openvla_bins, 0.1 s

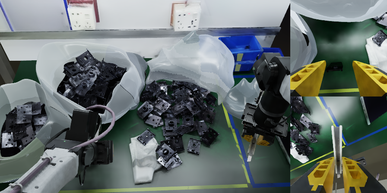R 284 109 718, 1 65 76, 91 32 -28, 15. L -147 158 807, 2 16 99, 100 -2 -2, 61. Camera 776, 0 -65 -76

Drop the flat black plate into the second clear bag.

128 128 128 128 128 128 0 128 128 130 129 128 128 162
